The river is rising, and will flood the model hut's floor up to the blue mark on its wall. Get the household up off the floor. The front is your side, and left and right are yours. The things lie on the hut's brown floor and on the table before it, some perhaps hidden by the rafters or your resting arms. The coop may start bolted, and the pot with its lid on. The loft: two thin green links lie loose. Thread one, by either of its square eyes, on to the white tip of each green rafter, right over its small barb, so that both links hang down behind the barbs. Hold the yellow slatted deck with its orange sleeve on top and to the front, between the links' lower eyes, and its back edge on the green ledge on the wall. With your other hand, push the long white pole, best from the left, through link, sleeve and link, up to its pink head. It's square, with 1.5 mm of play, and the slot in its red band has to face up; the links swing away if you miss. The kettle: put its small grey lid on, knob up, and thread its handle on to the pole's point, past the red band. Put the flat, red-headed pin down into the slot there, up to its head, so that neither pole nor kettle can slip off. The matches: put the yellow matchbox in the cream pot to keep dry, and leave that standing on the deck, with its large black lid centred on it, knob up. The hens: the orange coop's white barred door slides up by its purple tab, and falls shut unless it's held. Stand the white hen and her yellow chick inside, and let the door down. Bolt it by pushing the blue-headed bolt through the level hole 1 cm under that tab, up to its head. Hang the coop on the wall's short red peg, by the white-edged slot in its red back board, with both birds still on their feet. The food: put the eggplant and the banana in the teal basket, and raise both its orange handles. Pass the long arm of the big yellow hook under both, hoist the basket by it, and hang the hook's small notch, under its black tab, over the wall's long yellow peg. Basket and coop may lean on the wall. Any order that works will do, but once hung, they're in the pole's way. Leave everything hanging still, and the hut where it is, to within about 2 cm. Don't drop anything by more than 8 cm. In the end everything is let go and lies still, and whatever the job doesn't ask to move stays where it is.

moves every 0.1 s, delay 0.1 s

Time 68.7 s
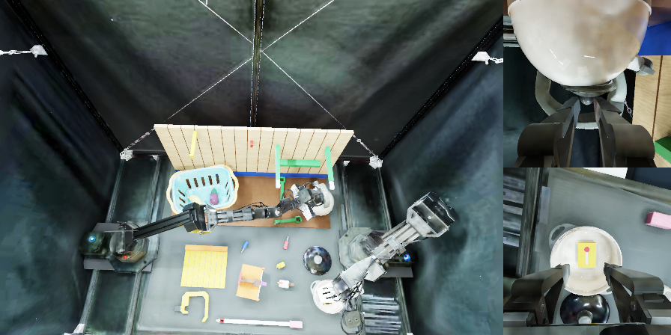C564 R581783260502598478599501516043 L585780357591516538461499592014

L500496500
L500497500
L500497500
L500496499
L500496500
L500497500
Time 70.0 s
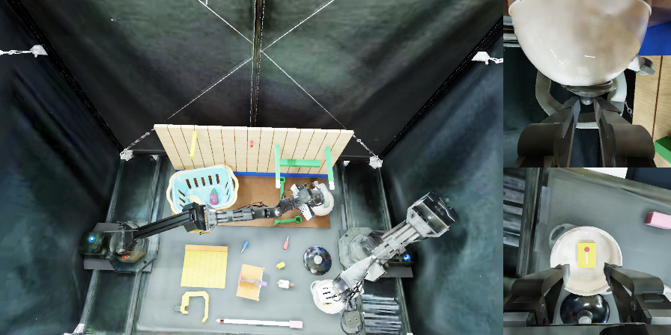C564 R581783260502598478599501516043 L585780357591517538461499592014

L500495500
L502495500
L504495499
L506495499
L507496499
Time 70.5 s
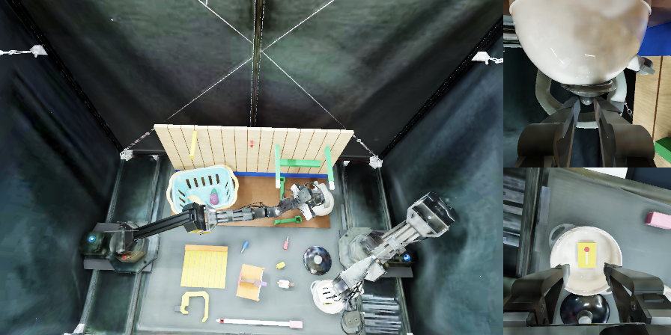C564 R581783260502598478599501516043 L585780357591518538461499592014

L505497499
L503496499
L502495500
L502496500
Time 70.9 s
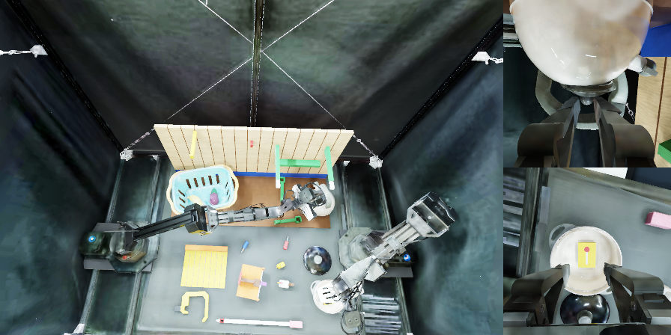C564 R581783260502598478599501516043 L586780356591518538461500592014

L502496501
L502496500
L501496500
L501498501
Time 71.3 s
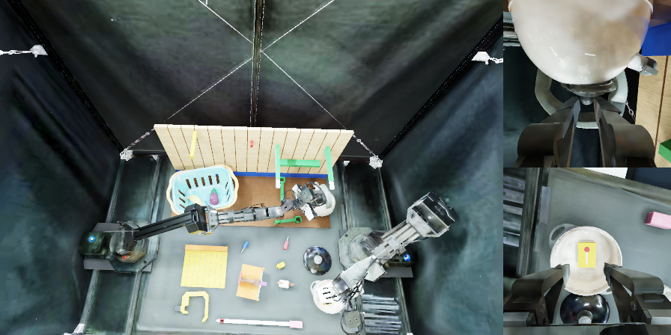C564 R581783260502598478599501516043 L586780356591517538461500592014

hold
hold
hold
hold
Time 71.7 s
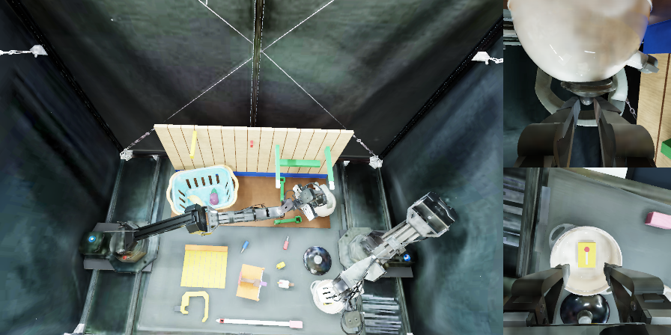C564 R581783260502598478599501516043 L587779356591517538461499592014

hold
L500502499
L500502501
L501504500
L502503499
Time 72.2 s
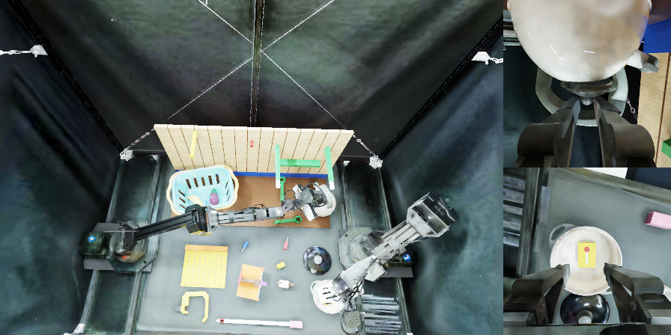C564 R581783260502598478599501516043 L587779356591517538462498592014

L502502499499500499514
L501501499499500499507
hold
hold
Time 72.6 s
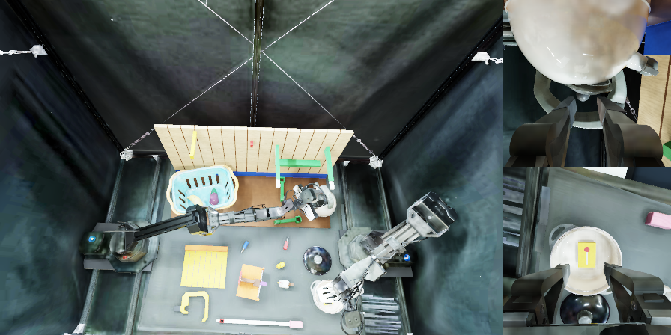C564 R581783260502598478599501516043 L587780356591516538461499592022

hold
L501501498
hold
L500504499
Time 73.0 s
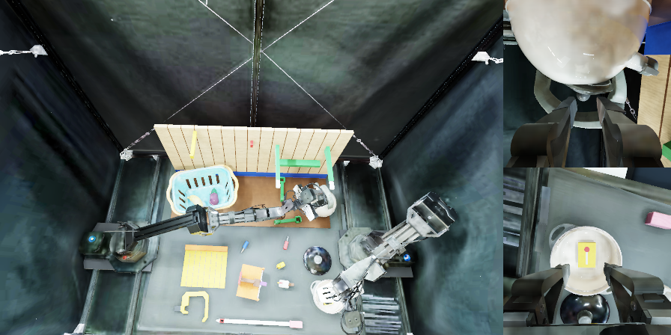C564 R581783260502598478599501516043 L587780356591516538461500592021

L500506501
L500506499
L500504500
L499502501
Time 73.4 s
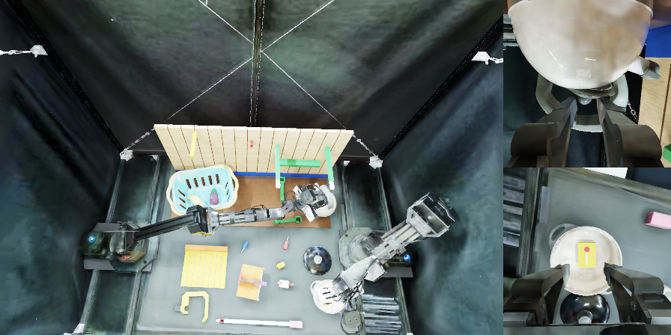C564 R581783260502598478599501516043 L588781356591516538462500592021

L499501501
hold
L499502501
L499502501
